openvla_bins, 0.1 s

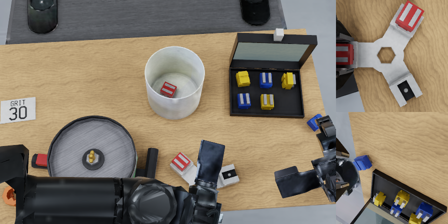R 339 39 847, 13 -36 92, -42 -86 -28, 38. L 61 214 845, 4 23 97, 97 21 -9, 40. Camera 895, 0 -39 -92

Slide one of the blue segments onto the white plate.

127 128 128 124 140 96 88 128 128 128 128 128 128 1
